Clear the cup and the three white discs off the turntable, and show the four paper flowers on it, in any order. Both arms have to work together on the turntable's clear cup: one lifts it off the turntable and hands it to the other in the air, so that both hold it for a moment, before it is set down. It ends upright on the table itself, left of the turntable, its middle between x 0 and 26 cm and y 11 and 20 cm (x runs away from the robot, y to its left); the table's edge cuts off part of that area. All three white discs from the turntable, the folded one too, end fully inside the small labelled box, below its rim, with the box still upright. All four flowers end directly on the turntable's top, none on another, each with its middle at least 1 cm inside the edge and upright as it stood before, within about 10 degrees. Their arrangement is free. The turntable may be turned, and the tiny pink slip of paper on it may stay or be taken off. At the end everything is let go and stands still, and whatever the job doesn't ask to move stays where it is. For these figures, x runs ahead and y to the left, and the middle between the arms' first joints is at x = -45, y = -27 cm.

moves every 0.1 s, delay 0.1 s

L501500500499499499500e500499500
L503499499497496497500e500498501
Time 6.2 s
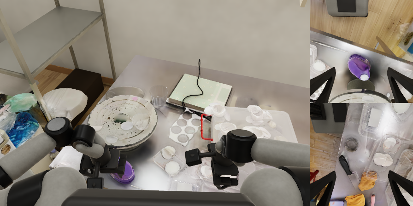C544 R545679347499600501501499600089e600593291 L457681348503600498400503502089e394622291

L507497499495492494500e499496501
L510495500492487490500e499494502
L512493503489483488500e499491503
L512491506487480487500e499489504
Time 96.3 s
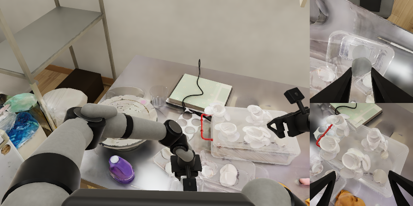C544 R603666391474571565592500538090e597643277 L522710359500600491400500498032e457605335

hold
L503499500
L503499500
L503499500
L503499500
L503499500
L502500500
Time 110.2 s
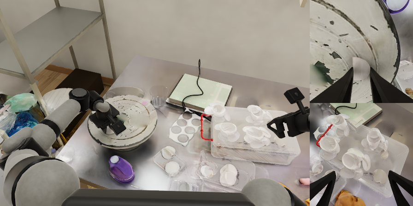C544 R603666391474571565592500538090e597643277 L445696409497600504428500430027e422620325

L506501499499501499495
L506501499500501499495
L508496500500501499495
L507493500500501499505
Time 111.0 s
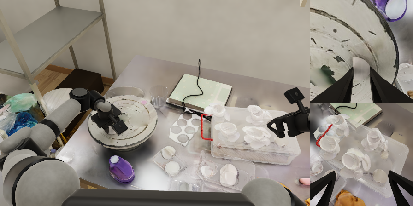C544 R603666391474571565592500538090e597643277 L448694407499600502427501431027e421619325

L498484504
L498490503
L499493502
L499493502
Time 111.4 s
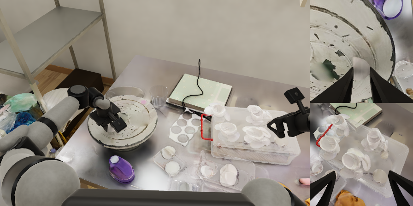C544 R603666391474571565592500538090e597643277 L448692407499600503427501431027e420618325

L499493502
L499493502
L499493502
L500494502
L499497501
hold
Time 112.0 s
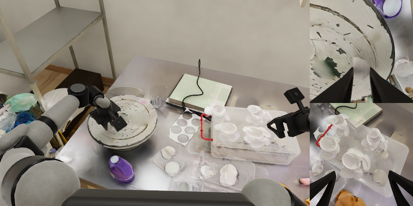C544 R603666391474571565592500538090e597643277 L448690408498600503427501431027e420617325

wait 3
L514498497500503500500e501499501
L549493488499511500500e505497503
L590487472498522498500e510495507
L615483453497529496500e514493509
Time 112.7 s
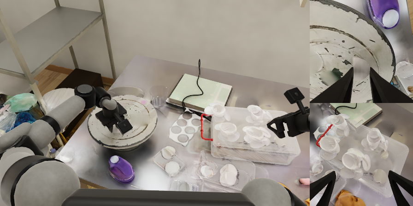C544 R603666391474571565592500538090e597643277 L464689401498600501418499443027e422616325

L610484436495529497500e515492509
L584487434495525499500e513493507
L549491454497516499500e508495504
L518494483499506500500e503497502
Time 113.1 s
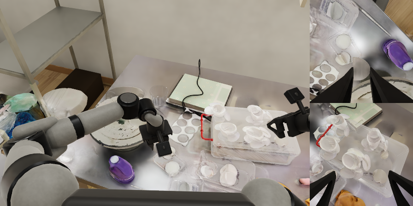C544 R603666391474571565592500538090e597643277 L500684373501600494403499476027e426614328

hold
L499499503
L499499503
L499499503
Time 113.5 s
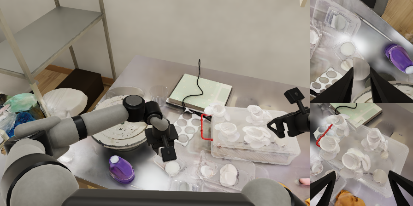C544 R603666391474571565592500538090e597643277 L500684373500600494403498477027e426613328

L500499503
L500499502
hold
hold
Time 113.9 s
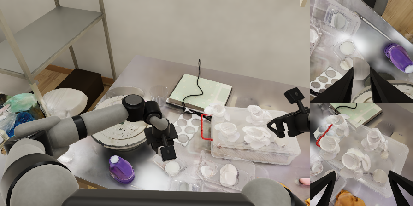C544 R603666391474571565592500538090e597643277 L500684373499600494403498476027e428614328

L507508498500501499500e505505502
L524530489499506499500e517517506
L544553477498512498500e532530509
L558565461497516497500e541538508
L557556459497516497500e540534505
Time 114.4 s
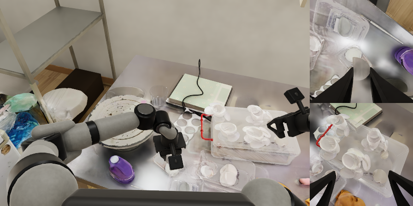C544 R603666391474571565592500538090e597643277 L512701367499600493401498487027e436620330

L541533472499512497500e529522502
L520512487500506498500e513510500
L505502497
hold
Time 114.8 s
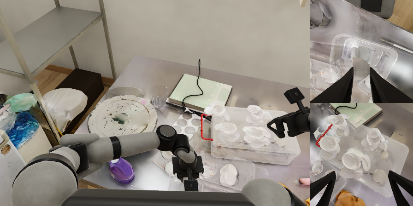C544 R603666391474571565592500538090e597643277 L523710359500600492400500498027e444628331

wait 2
L500507500
L500513500
L501515500
L503516497
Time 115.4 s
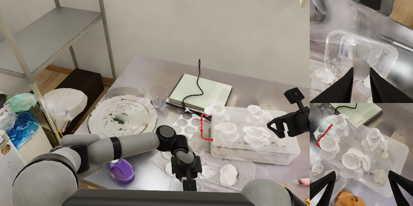C544 R603666391474571565592500538090e597643277 L521713361499600493400499498027e445629331

L503516497
L503516497
L503513497
L503512497
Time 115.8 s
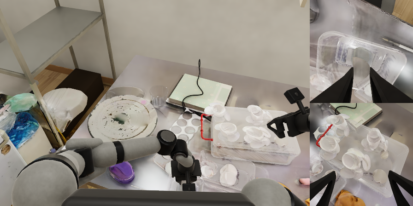C544 R603666391474571565592500538090e597643277 L521719361500600493400499498027e447632330

L503512497
L503508497499500499514
L503503497499500499508
L503500498
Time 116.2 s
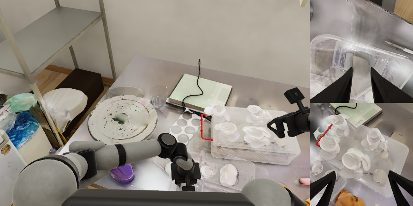C544 R603666391474571565592500538090e597643277 L521722360499600493400499497036e449633330

L503500498
L503500498
L503500498
L503494498
L502488498
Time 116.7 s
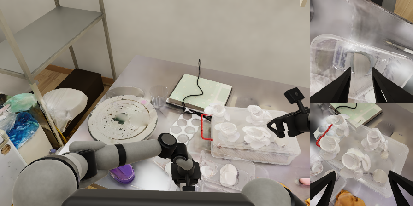C544 R603666391474571565592500538090e597643277 L522722360500600492400500498036e448633330

L500485500
L498485501
L497484502
L497485502
